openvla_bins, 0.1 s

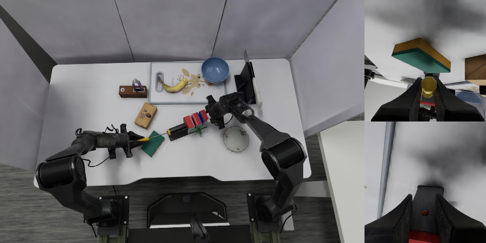R 122 -25 983, -20 19 96, 37 93 -10, 29. L -173 81 951, 75 6 66, -29 -86 41, 15. Camera 998, 0 -30 -95

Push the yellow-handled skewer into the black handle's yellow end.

128 128 128 128 128 128 73 130 128 128 127 128 126 0
